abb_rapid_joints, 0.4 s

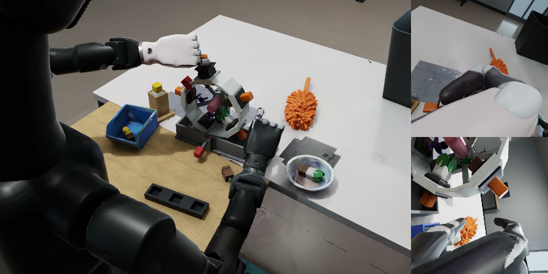R joints -28 -4 7 14 -72 -4 -29, 552 -115 168, 81 56 -15, 27 -13 95, 40, tips -14 85 169, -12 137 176, -20 99 121, -39 101 117, -57 106 111. L joints -69 46 -57 -3 70 -5 -4, 562 65 274, 83 -14 -55, 4 -95 30, 18, tips 8 103 163, 7 144 175, 24 114 117, 31 107 108, 55 106 110. Camera -214 -485 834, 62 44 -65, 57 -82 -2
T_ROB_R: MoveAbsJ [-27.9,-3.5,7.2,14.4,-71.7,-4.1,-28.5], vmax, fine, tool0;
T_ROB_R: g_MoveTo 40.4;
T_ROB_R: Set_thumb [-13.7,84.7,168.5];
T_ROB_R: Set_index [-12.0,137.0,175.9];
T_ROB_R: Set_middle [-20.1,98.5,121.2];
T_ROB_R: Set_ring [-39.3,100.6,116.9];
T_ROB_R: Set_little [-57.1,106.4,111.2];
T_ROB_L: MoveAbsJ [-69.2,45.6,-56.8,-3.2,69.7,-5.0,-4.0], vmax, fine, tool0;
T_ROB_L: g_MoveTo 18.3;
T_ROB_L: Set_thumb [7.9,102.7,162.7];
T_ROB_L: Set_index [7.0,144.4,174.8];
T_ROB_L: Set_middle [24.0,113.7,116.9];
T_ROB_L: Set_ring [30.9,106.5,108.3];
T_ROB_L: Set_little [54.8,106.0,110.1];

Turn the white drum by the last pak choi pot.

T_ROB_R: g_MoveTo 44.4;
T_ROB_R: Set_index [-12.0,136.9,175.8];
T_ROB_L: MoveAbsJ [-68.4,45.2,-57.1,-3.2,70.4,-4.4,-3.8], vmax, fine, tool0;
T_ROB_L: g_MoveTo 0.0;
T_ROB_L: Set_thumb [8.0,102.3,162.8];
T_ROB_L: Set_index [7.0,143.8,174.6];
T_ROB_L: Set_little [54.8,106.1,110.0];
